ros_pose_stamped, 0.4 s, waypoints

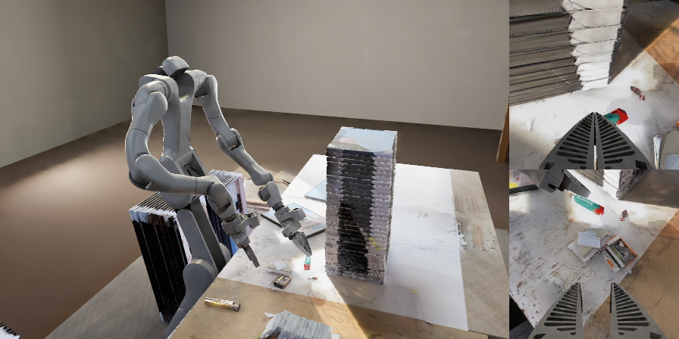R 399 -133 93, 30 28 -91, 69 -73 1, 52. L 586 79 47, 63 -16 -76, -25 -97 -1, 0. Camera 967 -1663 1095, -32 88 -34, 94 35 0
right_pose: {position: {x: 0.3987, y: -0.1326, z: 0.0928}, orientation: {x: -0.909, y: -0.362, z: -0.196, w: 0.074}}
right_gripper: {position: 0.0518}
left_pose: {position: {x: 0.5856, y: 0.0793, z: 0.0470}, orientation: {x: 0.929, y: -0.120, z: 0.346, w: 0.042}}
left_gripper: {position: 0.0000}

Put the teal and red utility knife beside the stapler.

right_pose: {position: {x: 0.3986, y: -0.1326, z: 0.0927}, orientation: {x: -0.908, y: -0.362, z: -0.196, w: 0.074}}
right_gripper: {position: 0.0539}
left_pose: {position: {x: 0.5887, y: 0.0775, z: 0.0356}, orientation: {x: 0.929, y: -0.120, z: 0.346, w: 0.044}}
